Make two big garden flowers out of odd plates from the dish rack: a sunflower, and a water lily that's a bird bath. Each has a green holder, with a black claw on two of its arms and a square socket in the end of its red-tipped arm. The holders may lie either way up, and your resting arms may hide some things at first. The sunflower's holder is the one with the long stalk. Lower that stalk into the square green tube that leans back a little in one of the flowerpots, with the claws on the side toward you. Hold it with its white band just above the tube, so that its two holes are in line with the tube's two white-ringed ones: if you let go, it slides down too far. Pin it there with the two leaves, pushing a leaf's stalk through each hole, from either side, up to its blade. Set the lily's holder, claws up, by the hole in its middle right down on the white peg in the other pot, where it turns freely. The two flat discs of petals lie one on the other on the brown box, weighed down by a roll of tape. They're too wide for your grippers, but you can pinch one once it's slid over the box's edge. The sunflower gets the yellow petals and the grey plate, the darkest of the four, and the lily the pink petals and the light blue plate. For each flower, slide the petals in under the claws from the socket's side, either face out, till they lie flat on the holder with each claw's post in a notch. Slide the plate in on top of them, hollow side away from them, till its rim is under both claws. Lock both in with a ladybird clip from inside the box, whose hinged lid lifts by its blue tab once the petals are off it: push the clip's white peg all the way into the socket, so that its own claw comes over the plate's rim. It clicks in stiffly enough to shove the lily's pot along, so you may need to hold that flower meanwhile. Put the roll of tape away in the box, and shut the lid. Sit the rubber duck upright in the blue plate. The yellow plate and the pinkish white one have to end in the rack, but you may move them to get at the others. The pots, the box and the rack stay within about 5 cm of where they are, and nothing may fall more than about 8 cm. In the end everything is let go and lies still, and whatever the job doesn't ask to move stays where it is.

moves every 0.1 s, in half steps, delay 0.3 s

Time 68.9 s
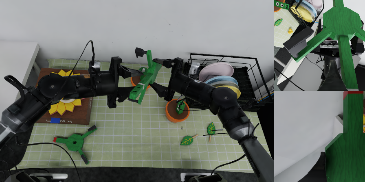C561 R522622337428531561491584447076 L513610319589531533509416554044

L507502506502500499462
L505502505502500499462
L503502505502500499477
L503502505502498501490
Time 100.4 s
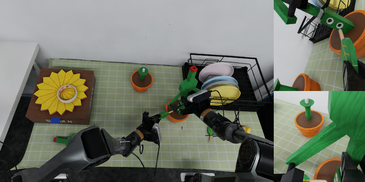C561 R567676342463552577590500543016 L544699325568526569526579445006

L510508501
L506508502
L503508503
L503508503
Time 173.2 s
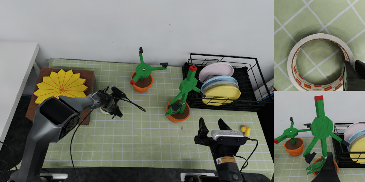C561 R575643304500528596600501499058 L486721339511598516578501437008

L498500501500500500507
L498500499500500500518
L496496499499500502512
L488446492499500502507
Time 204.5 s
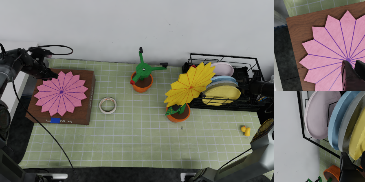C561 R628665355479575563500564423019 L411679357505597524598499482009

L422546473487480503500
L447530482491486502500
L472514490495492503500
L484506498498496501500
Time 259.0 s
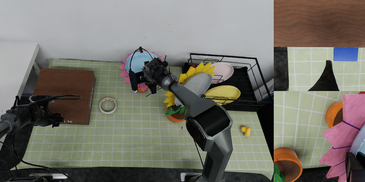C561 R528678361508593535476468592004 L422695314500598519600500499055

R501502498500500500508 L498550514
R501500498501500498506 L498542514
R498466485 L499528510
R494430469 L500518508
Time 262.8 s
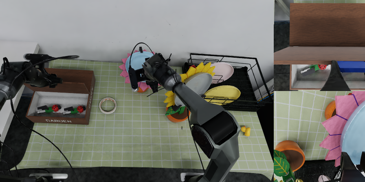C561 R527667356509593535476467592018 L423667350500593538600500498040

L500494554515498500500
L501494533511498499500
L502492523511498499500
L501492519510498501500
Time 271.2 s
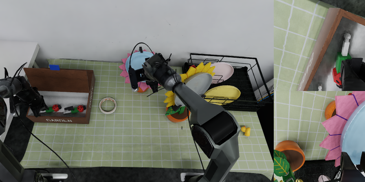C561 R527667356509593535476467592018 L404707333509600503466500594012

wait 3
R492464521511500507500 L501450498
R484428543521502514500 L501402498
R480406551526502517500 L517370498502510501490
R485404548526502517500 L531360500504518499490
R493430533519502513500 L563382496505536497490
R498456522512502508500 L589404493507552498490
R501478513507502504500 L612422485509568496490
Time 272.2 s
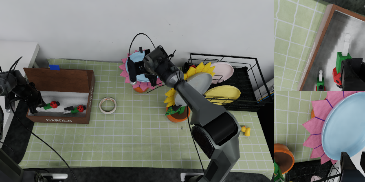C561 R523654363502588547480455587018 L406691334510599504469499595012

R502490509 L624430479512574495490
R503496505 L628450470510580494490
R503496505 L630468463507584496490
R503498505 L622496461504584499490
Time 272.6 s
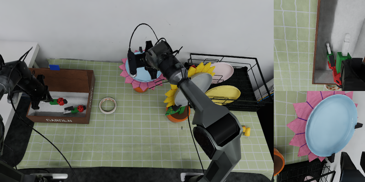C561 R523649365499586551482450585018 L423678333513599506503494600012

R503498505 L612514462504582501490
R503498505 L600532467503578505490
R501498504 L595544472505576505490
L592564473504578509490
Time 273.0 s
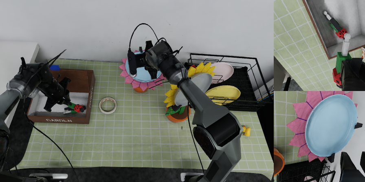C561 R523649366499586551482450585018 L445676326516599500549492586012

L589578468503580511490
L587584463503584513490
L584584458503584511490
L576576456504582509490
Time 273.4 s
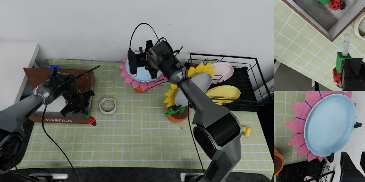C561 R523649366499586551482449584018 L462686320512599494582493556012

L570568457504580509490
L567558458504584507490
L567552460504590507490
L569530473503596503490
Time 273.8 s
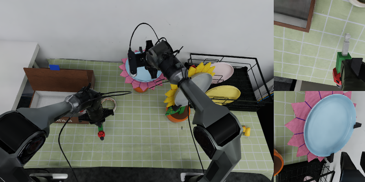C561 R523649366499586551482449584018 L476700311503599490599498513012

L575512489504600501490
L571492505505592497490
L564484509502584499490
L545494508501568502490
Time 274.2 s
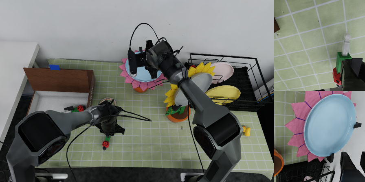C561 R523649366499586551482449584018 L488708304496599490592500461012

L537506508499558502490
L521526506501536502490
L509538506501520502490
L504532507502508501490
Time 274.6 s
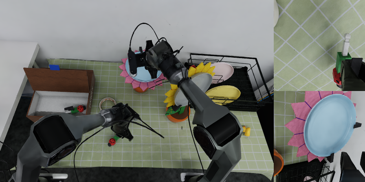C561 R523649366499586551482449584018 L497708304494600493568499427012

L503522511
L503508511
L502502509
L502498509
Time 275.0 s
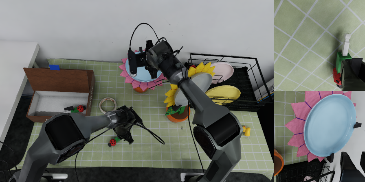C561 R523649366499586551482449584018 L498714304492599492562499422012

L500498508
L500498508
L500498508
L500498508
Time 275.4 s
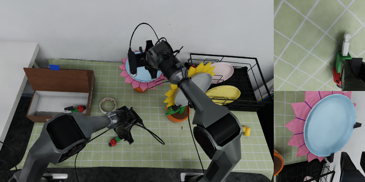C561 R523649366499586551482449584018 L498714304492599493562499421012

L500498506
L501498504
L501498502
hold
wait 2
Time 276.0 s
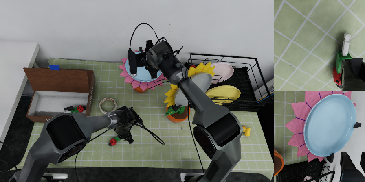C561 R523649366499586551482449584018 L498714304492599493561500421012

L502498501500500500514
L501498502500500500508
L501498502500500500524
L500500500500500500518
L495504495506500493517
L490508491512500485508
L483514487521498475500
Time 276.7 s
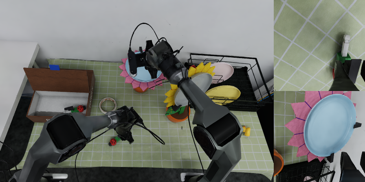C561 R523649366499586551482449584018 L498714305493600494561500421037

L479518486528498466500
L469522477525498467500
L461524469522498471500
L476518481526498464500
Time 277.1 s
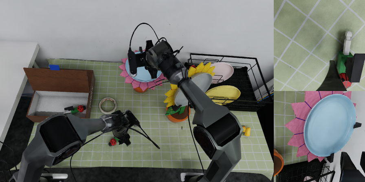C561 R523649366499586551482449584018 L495716303504600503561500421045

L499510498535498454500
L507508506533498455500
L501508504528496464500
L492510498518496478500
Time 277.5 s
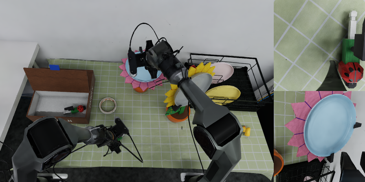C561 R523649366499586551482449584018 L490720299522596517561500420045

L489510495510496486500
L492506498506496493500
L495504497
L493504496
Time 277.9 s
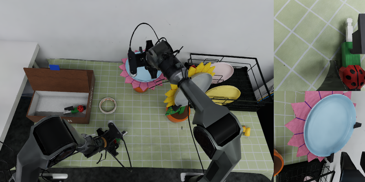C561 R523649366499586551482449584018 L491721300538588529561500421045

L491504494
L491506494
L493504494
L497502497
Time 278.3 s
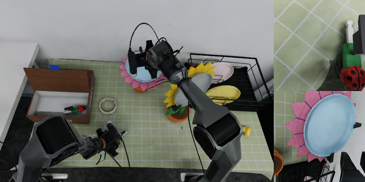C561 R523649366499586551482449584018 L491721300539587531561501421045

hold
hold
hold
L497500497
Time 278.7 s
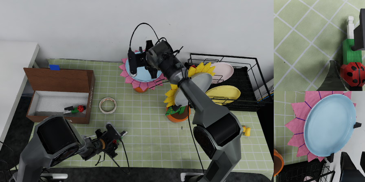C561 R523649366499586551482449584018 L490722299538587531562501422045

L496502493
L496502493
L496502491
L497500495500500500484
L499500498500500500484
L500500500500500500478
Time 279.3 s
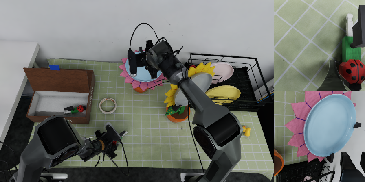C561 R523649366499586551482449584018 L489722298538587531562501422045

L500500500500500500485
L500500500500500500487
L500500500500500500487
L500500500500500500487
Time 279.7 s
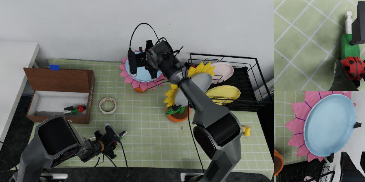C561 R523649366499586551482449584018 L489722298538587531562501421030

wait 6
R496510507495522517500
R491518516493546533500
R488528520488564544496
R487540519485570548500
R487546517483572547495 L502454507
R490546516483574547500 L505406512498498499490
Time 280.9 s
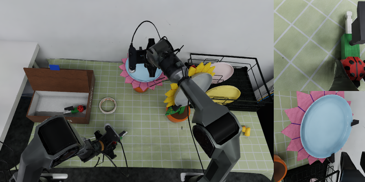C561 R522648369498585552506448585017 L489722298538587531562501421030

R491544516483574547500 L516396533498494499490
R494544515484574545500 L527412553498490499490
R496544515484574545500 L520430563490488508490
R496546515484576543500 L508440562481486516490
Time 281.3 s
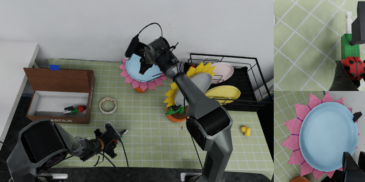C561 R521654373496588548553461576012 L490711299539587531562500422030

R498546514484576543500 L516416585493484504490
R499546512483576541500 L535388609507484489490
R499546510483574539494 L531378610511486489490
R501546511484572537494 L517382598508486492490
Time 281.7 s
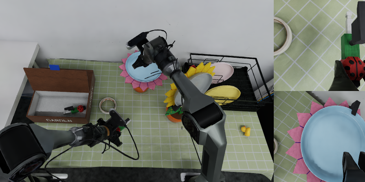C561 R520659376494589545587482546012 L494701310532591528568498427030

R502546507485566531500 L498392582502486499490
R500546506486560527500 L488398575502486501490
R501554504486556527496 L489406588503480503490
R501562504486556527500 L493412604503476503490
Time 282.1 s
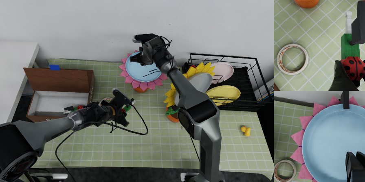C561 R521665379494590543600503507003 L499684326535587535574498432030

R499564502488538520500 L495434588503478503490
R498564501493520511500 L492460562501484502490
R497554497495506503500 L489480532499490502490
R497542497 L491488516499494502490
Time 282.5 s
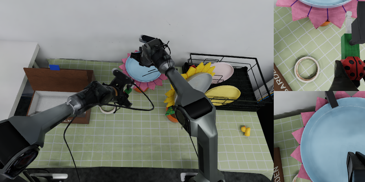C561 R521672380495591540596516476000 L499670341531586540580499440030

R499528496 L491490510
R499520496 L493488511
R499520496 L493488511
R500518494 L493488511
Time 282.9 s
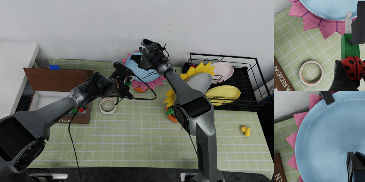C561 R521677381494591540594518473000 L499670344529587540582499442030

R500518494 L494490509
R499516496 L497492505
R499510498 L498496501
R499506498
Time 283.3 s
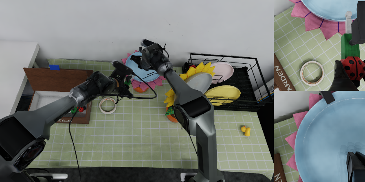C561 R521677380494592540595518473000 L498669345528587541582500443030

hold
hold
hold
hold
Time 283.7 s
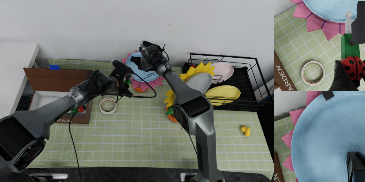C561 R521679380495592539595517473000 L498668345528587541583500444030

R499506496 L490518485
R500512494 L478536467
R501514490 L476550465
R503518488 L482554468
R504522486 L492550483
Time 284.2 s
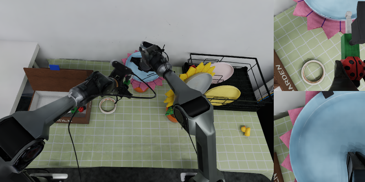C561 R521680380494592539595517473000 L496671343527587540583500444030

R507528483 L500550492
R506534479492502498500 L506544502
R506538477490502497500 L509546506
R506538477491502495500 L513534514
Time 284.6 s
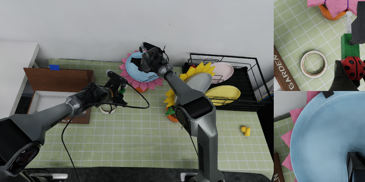C561 R521680380493591542594520474000 L493679339527587541583500444030

R506536477489500495500 L518520519
R506536477489500495500 L516508517
R506536477487500494500 L513500512
R506536477487502494500 L507502504
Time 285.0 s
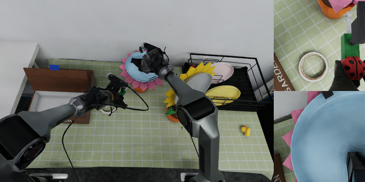C561 R521680380492590544594521474000 L494685340527587540583500444030

R506536477487502494500 L506504502
R505534481489502495500 L506504500
R505534481489500495500 L506502502
R505534481489500495500 L503500503
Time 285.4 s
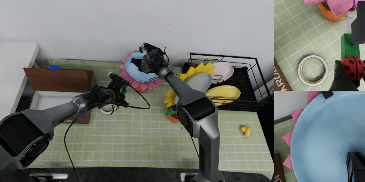C561 R521680380492589544594522474000 L495685342527587541583500444030

R505534481489500495500
R505534481489500495500
R507540475485500494500 L504498501502498501490
R508548471484500491500 L504498499
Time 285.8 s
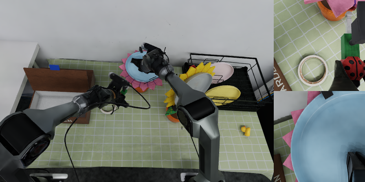C561 R521680380492589544594522474000 L495686342527587541583500444029

R509552467482500491500 L504500499
R511558466480500490500 L507500498
R512560464480500490500 L507500498
R513564460478500490500 L505500497
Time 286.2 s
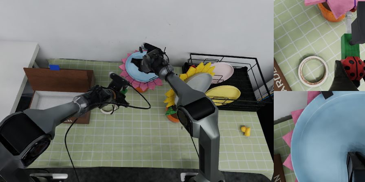C561 R521680380492589544594522474000 L495685342527587542583501445029

R513568458476500487500 L505500497
R514570456475500487500 L505500497
R514568456476502487500 L503500497
R514570456475502487500 L501502496
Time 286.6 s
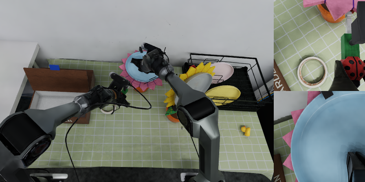C561 R521680380492589544594522474000 L496685342527586542584500445029

R514570456474502489500 L499502496
R513568458476500489500 L499502496
R514570456474500489500 L499502498
R514570456474502489500
